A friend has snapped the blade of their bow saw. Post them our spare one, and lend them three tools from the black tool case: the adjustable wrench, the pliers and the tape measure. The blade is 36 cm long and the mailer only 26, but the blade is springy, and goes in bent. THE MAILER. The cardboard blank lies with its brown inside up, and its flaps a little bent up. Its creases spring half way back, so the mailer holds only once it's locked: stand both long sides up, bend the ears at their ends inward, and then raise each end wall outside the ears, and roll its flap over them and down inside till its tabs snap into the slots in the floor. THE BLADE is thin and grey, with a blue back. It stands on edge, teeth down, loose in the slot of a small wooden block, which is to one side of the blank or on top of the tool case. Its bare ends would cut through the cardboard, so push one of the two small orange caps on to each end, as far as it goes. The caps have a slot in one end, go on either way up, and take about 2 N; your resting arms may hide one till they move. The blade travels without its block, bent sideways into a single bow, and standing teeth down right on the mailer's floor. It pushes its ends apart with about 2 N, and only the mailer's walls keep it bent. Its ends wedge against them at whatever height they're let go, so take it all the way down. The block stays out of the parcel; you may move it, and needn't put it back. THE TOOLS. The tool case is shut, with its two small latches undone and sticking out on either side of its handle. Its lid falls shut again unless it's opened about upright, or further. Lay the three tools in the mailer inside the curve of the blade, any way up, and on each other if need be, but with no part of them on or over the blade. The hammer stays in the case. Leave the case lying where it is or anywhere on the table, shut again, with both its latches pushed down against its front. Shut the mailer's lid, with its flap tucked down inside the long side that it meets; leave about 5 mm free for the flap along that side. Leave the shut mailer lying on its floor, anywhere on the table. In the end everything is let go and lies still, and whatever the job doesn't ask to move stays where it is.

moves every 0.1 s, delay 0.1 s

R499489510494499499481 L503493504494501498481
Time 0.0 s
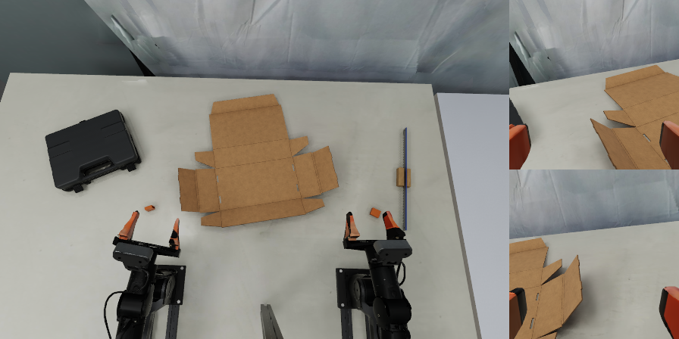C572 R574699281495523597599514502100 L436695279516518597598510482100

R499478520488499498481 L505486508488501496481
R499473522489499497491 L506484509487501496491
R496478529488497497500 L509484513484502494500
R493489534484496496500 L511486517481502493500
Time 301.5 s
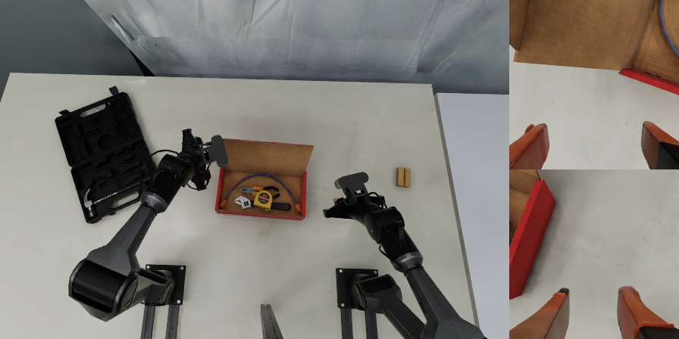C572 R563715294490591540597500524036 L462704324510591541521538410071

L495500528507514507500
L496502530507515508500
L513503522505512504500
L529503510502506498500
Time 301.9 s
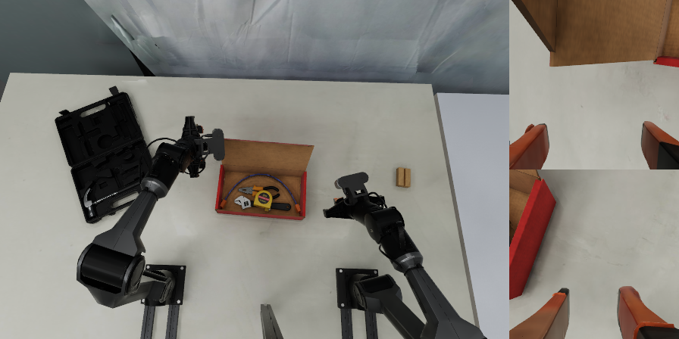C572 R563715294490591540597500524036 L460705335509588546500546411071

L527501502500501495500
L533501498499499493500
L538501497498498492500
L531500498499499493500
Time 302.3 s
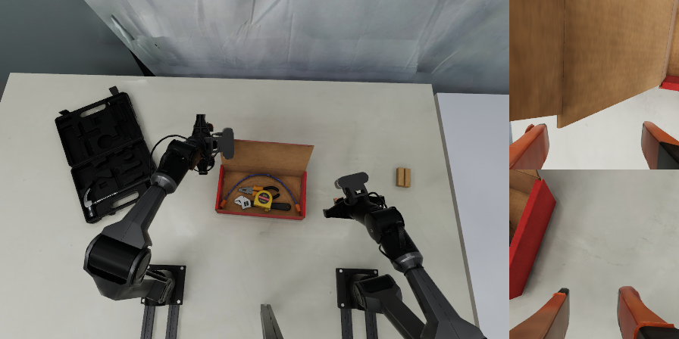C572 R563715294490591540597500524036 L470706335514588545503545411071

R487499501505495501495 L515502489501501496500
R473498501509489503495 L502505479502503499500
R463496499512485504492 L499504472505504498495
R461495498514484505492 L500500470507505497495
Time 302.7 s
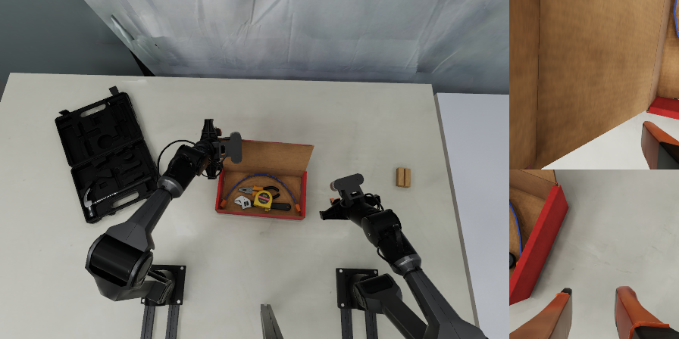C572 R558715294486589544595500531031 L473707331517588545503546411070

R461494495514484506492 L500499471509505496492
R461493493514484507492 L501502470509506496492
R461492490513484507492 L501505470509506497492
R461491488513484508492 L501508470509506497492
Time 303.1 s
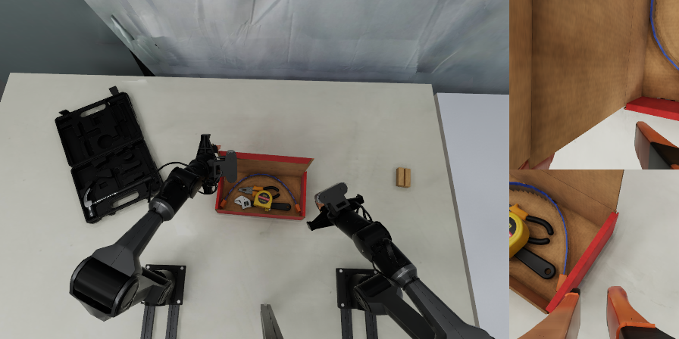C572 R543713291469579553586500551017 L472707321524581554500555417058

R463490485513484509493 L501510473510506497492
R464489483513483509494 L500512475511507498492
R465488479512483510495 L500513478511508499492
R466488477511483510495 L500515478511508500492
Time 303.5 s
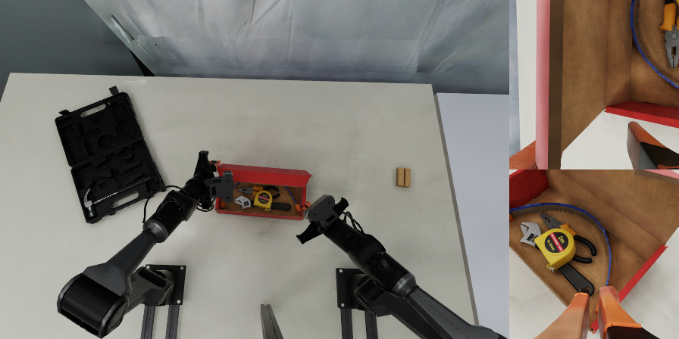C572 R533710287454569555577500564006 L472710314529574561498564423048

R468487474511483511500 L500517479512509500492
R470487474510484511500 L500516482512509501492
R480490481507489508500 L501510487509506500492
R482496496504494504500 L501511489507506502492
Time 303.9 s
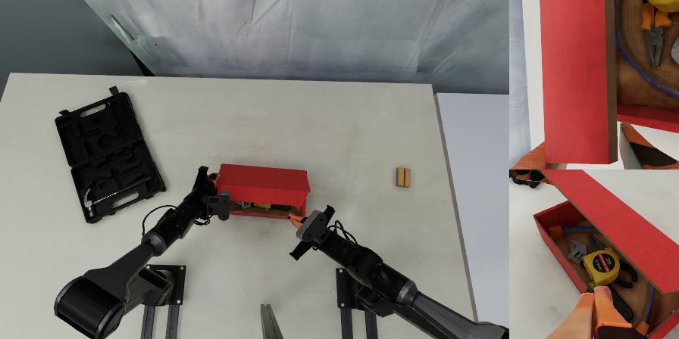C572 R522706278437558552564500577000 L472715308535566567493573432036

R483501507502497502500 L501513490505505503492
R482501511 L500516489504505503492
R486501509 L500513491502504503492
R487499508 L500509494500502502492
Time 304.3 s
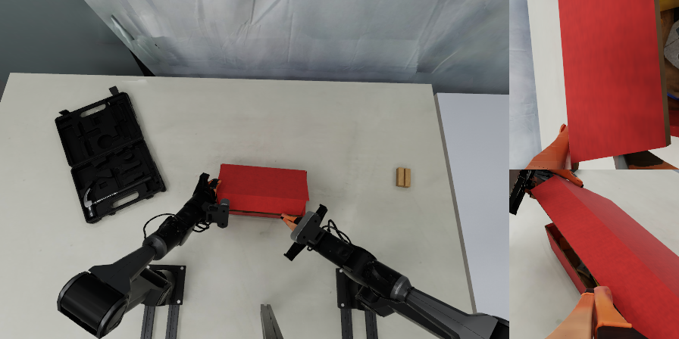C572 R517707280434555551561500579000 L472718306538561570488578438023

R488501507 L499507495499501502492
R488500507 L499507495499501502492
R489500507 L499506495498501501493
R490500507 L499507494498501501494
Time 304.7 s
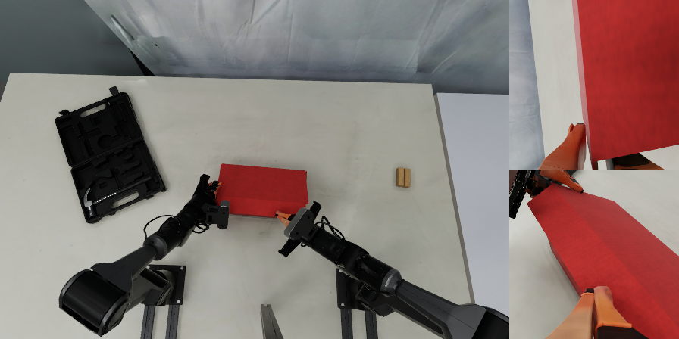C572 R514708281434555550560500580000 L472718306538560570488579439012

R490500506 L499507494498501501495
R490500506 L499507495498501502495
R492499505 L498509494497501502495
R495498503 L498512491495501503500
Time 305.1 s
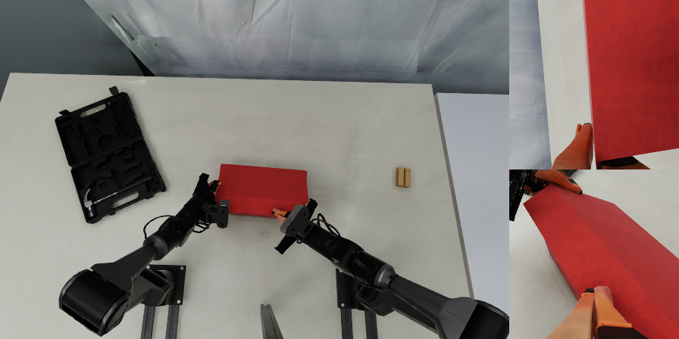C572 R512708283434555551561500579000 L472716307539557572490581442004

R496498501 L498513491495501504500
R497499500 L498514491495501504500
R497499500 L498514491495502504506
R497499501 L498514490495502504500
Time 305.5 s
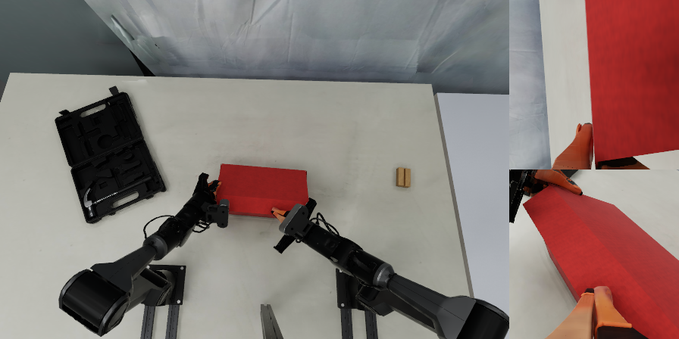C572 R512708283434555551561500579000 L472716307539557573491581441003

R497499501 L498514490495502505500
R497499500 L498514491495502505500
R497499500 L498514491495502505500
R497499501 L498514490495502505500
R497499501 L498514490495502505500
R497499500 L498514490495502505500
R497499500 L498514490495502504500
R497499500 L498514490495502504500
R498502501 L498514490495502505500
R499505502 L498514491495502505500
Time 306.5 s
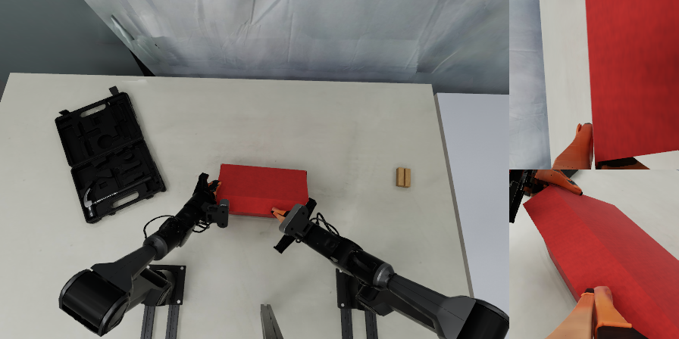C572 R512708283434555551561500579000 L472716307539557573491581441003

R499513504501501501500 L498514491495502505500
R500522507500502500500 L498514490495502505500
R502524511500503499500 L498514490495502505500
R504527512499504498500 L498514490495502505500
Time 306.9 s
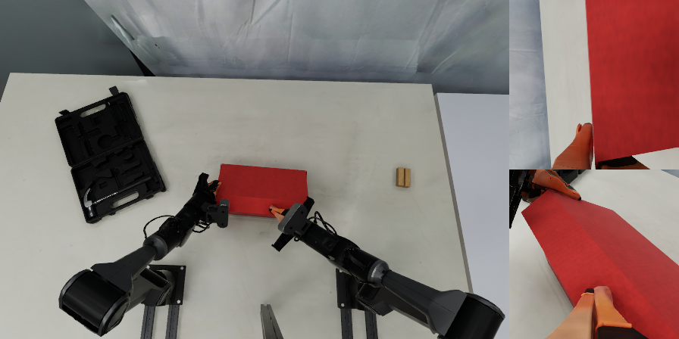C572 R510710286432551553561500579000 L472716307539557573491581441003

R507525514498505497500 L498514490495502504500
R508523516497506496500 L498514490495502504500
R508518517497506496500 L498513491495502505500
R509514519497507497500 L498514491495502505500
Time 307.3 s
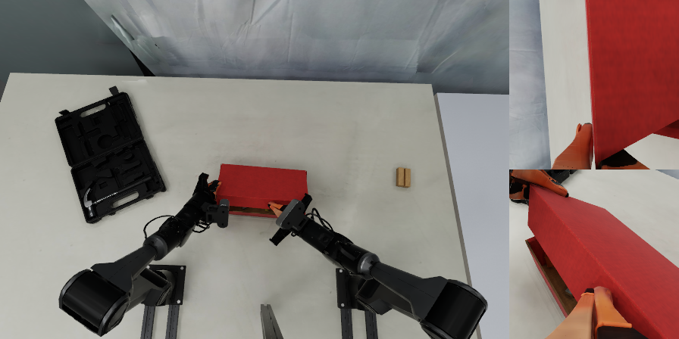C572 R510713289434551555563499577000 L472716307539557573491581441003

R509510518497506497500 L498514491495502505500
R509508518497507497500 L498513490495503505500
R508508514497506498500 L499514490495503505500
R508508510497505498500 L499514489495503505500
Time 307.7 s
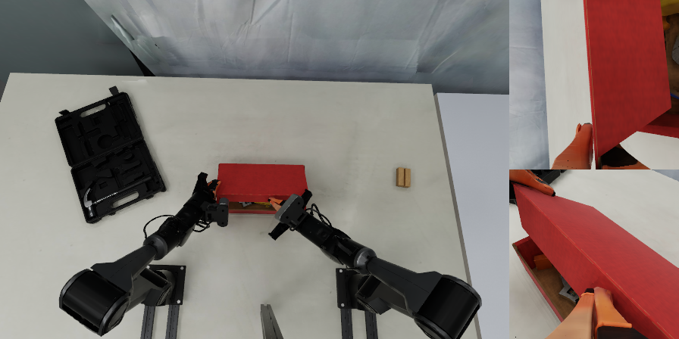C572 R510714293436551557566498575000 L472716307538557573494580441004

R507509504497503498500 L499514489495504506500
R507510500497502498500 L499514489495504506500
R507511498497502498500 L499514489495504506500
R506511495497501498500 L499514489496504506500
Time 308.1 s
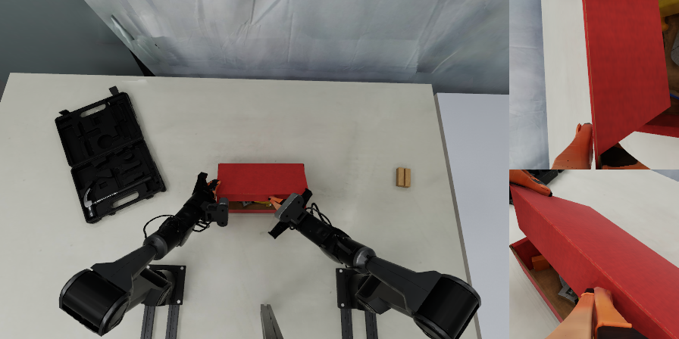C572 R510714294436551557566498575000 L472716307538557573494580441004

R506512493497500498500 L499514489496504506500
R505511491497500498500 L499514489495504506500
R504509493 L499514489495504506500
R503506495 L499514489495504506500
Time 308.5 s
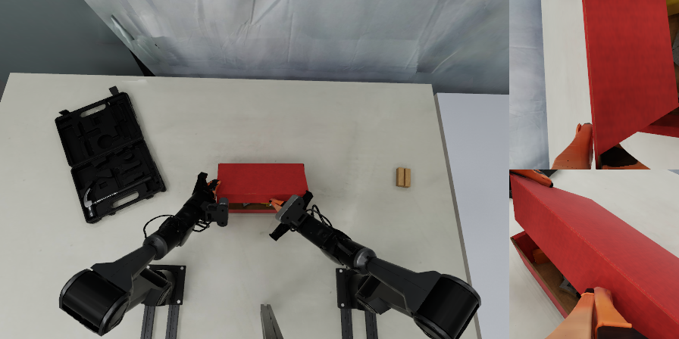C572 R511716292437553556566499575000 L472716307538557573493580441004

R503504497 L499514489496504506500
R502504497 L499514489496504506500
R502504497 L499514489495504506500
R502504497 L499514489495503506500
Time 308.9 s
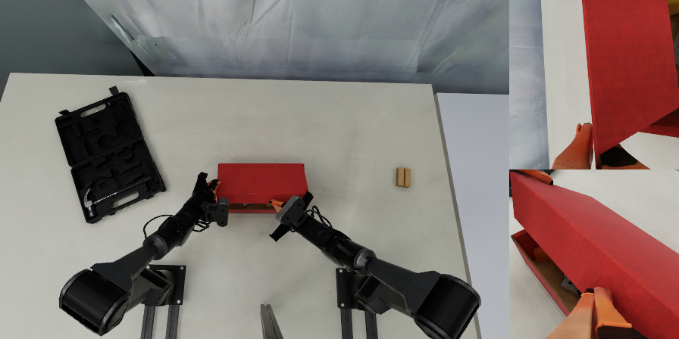C572 R511716292437554556566500575000 L472716307538557573493580441004

R502504497 L499514489495503506500
R503504497 L499514489496504506500
R502504497 L500514489496504506500
R502504497 L499514489495503506500
R502504497 L499514489495504506500
R502504497 L499514489495504506500
R502504497 L499514489495503505500
R503506502500501499500 L500517488493503507514
R504507506 L500521488490504508505
R503505507 L500519489491503507500
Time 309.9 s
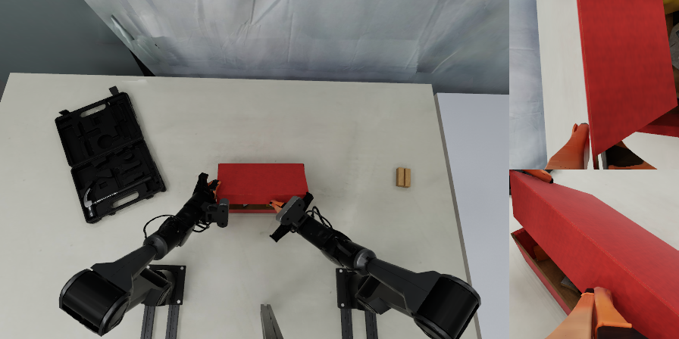C572 R512717291437554556566500575000 L472717306538559571490579439010

R502505506 L499516491492502506500
R501506503 L499518490491503508500
R501508502 L499519489491504508500
R502510500 L499521488491504509500
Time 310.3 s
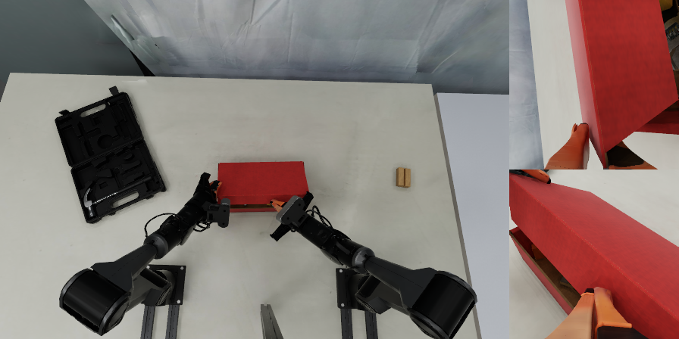C572 R512718292437553556566498575000 L472718307537562569488577438009

R502512499 L498524487491504509500
R502513498 L497526486491505510500
R502511499 L497525485490504509500
R503509500 L497524485491503508500
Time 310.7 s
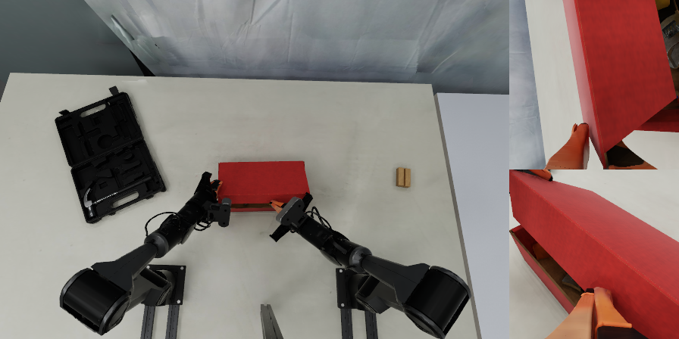C572 R512720292437552557566499575000 L473718307537562569486577438009

R503508500 L497524486491503508500
R503507500 L497524485490503508500
R503507500 L497523485490503507500
R503507500 L497523485490503507500
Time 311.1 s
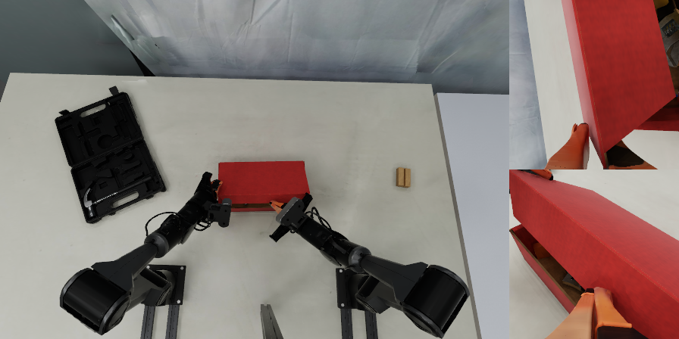C572 R512720292437552557566499575000 L473718307537562569484578439009

R503507500 L497524485490502507500
R503507500 L497524485490502507500
R503507500 L497524485490503507500
R503505500 L497524485490503507500
R502502500 L497524485490502506500
L497524485490502507500
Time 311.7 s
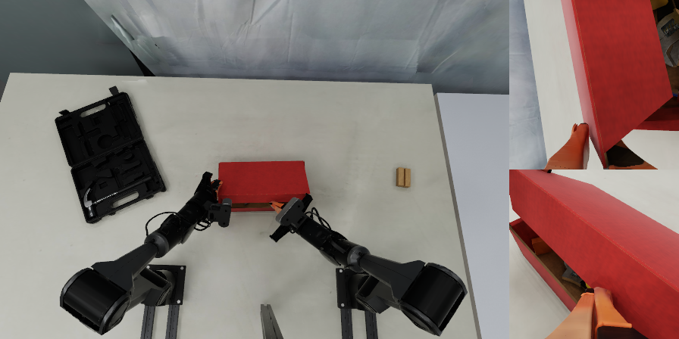C572 R512722292437554556567499575000 L473718307537562569484578439009

L497524485490502507500
L497524485490503507500
R500500500 L500500500500500500500
hold
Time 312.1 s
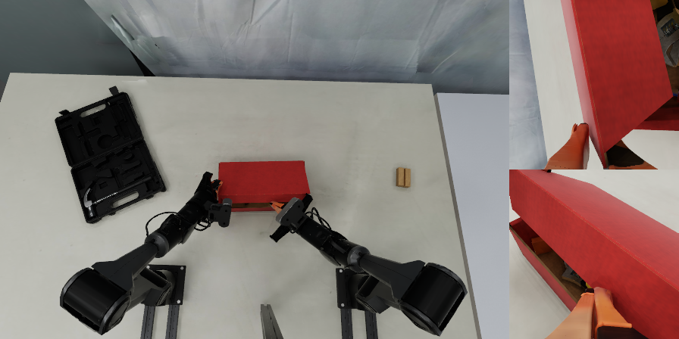C572 R512722292437554557567499575000 L473718307537562569484578439009

L500504498
L500505498
L499506497500506501505
R500500499 L499508496503511500505
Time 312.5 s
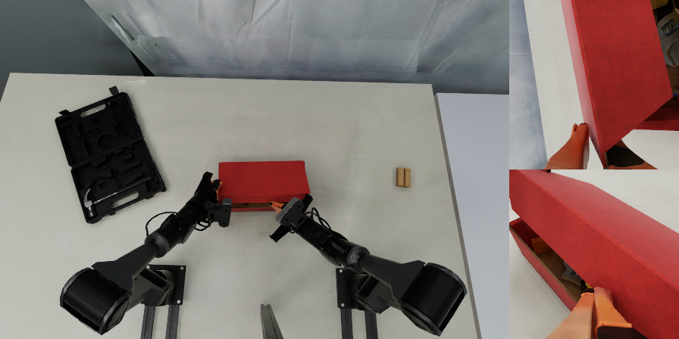C572 R512722292438554557567499574000 L473718307537562569484578439010

L500508495505515499500
R500499499 L501506494505516498500
R499498499 L501506494505516497500
R499498498 L500506493505516497500
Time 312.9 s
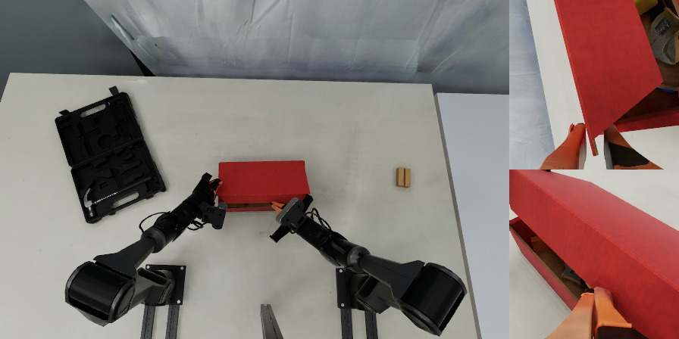C572 R512722291438554557567499574000 L473719307550556566475582449014

R501498502 L500509492504513500500
R504497506500501500500 L500512490503509503500
R503499505 L499514490502506505500
R501500503 L499516490502505506500
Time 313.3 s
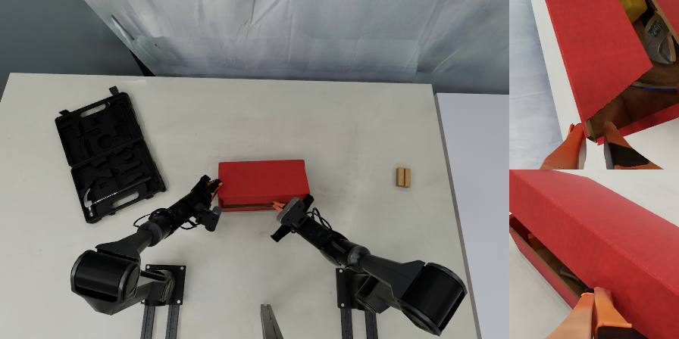C572 R514723292440556556567499574000 L473720307557552564470586458014

R499501501501500502500 L498516491502504506500
R498502501 L498516491502504506500
R497499502502499503500 L498513492501502505500
R496498502502499503500 L497512493501502505500
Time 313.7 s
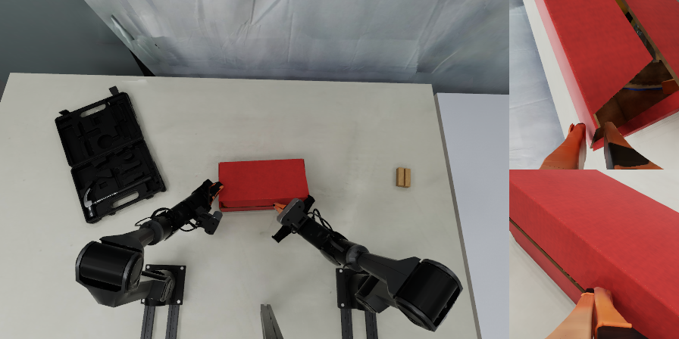C572 R515726291440558556568499574000 L473723306558552563465586463014

R496498502502499504500 L497513493501502505500
R496499501502499504500 L498514492501503505500
R496499501502499504500 L497514493501503505500
R496498501502500503500 L497514492499502505500
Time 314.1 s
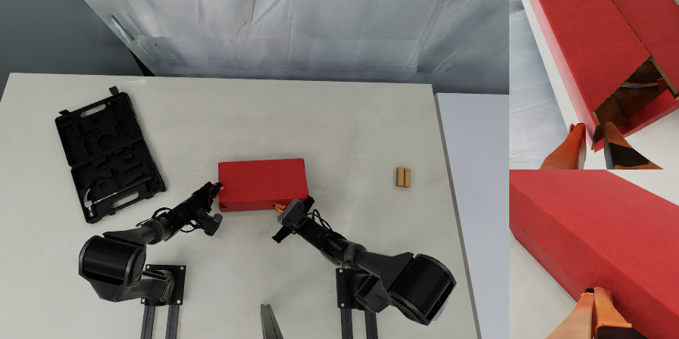C572 R515728291440557556567499574000 L473723306558550564462587468014

R496497502 L497514492497501505500
R496496501 L497514492496501504500
R497495502 L497514491495500504500
R497495501 L497514491495500504500
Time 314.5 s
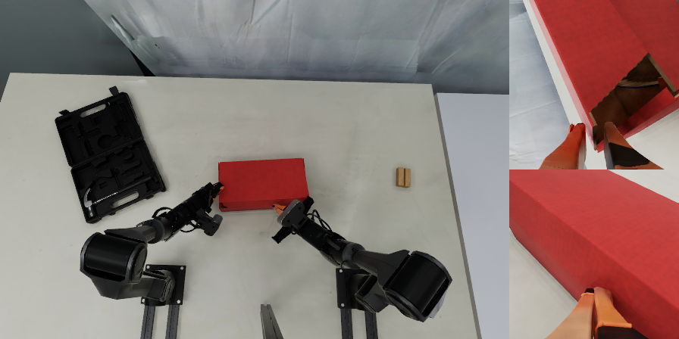C572 R514728291439556556567499574000 L473723306559548565460587471014

R497495502 L497514491495500504500
R497495501 L496514491495500504500
R497495501 L497514491495500504500
R497495501 L497514491495500504500
R497495501 L496514491495500504500
R497495502 L496514491495500504500
R497495502 L497514491495500504500
R497495502 L497514491495500504500
R497493502 L497512492495500504500
R497491502 L496510492495501504500
R497491504 L496510492494500504500
R497491506 L496509493495500504500
R496492508 L497509493495500504500
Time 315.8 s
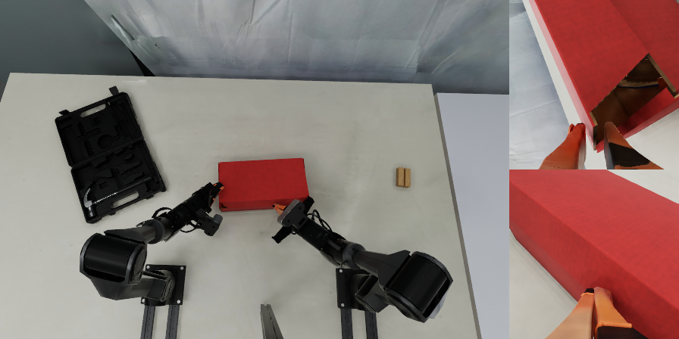C572 R514728291439557556567499574000 L473723306558549565460587470014

R496492510 L497509494496500503500
R496492508 L497509494496500503500
R496493506 L497509494496501503500
R496494505 L497512493496501503500
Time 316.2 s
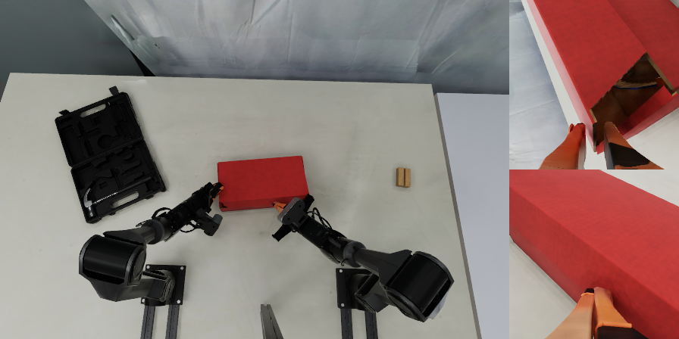C572 R514728292439556556567499574000 L473723306558549565460587469014

R496495505 L497514492496501503500
R496495505 L498515492496500503500
R496496504 L498517491496500504500
R496496503 L497518490496501504500
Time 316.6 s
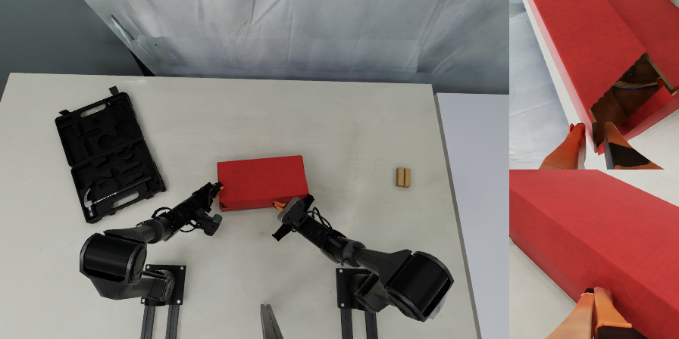C572 R514727293439556556567499574000 L473723306559548565461587471014

R497497502 L497519490495501504500
R497496502 L497519490494501504500
R496496502 L497519489494500505500
R496496502 L497519489494500505500
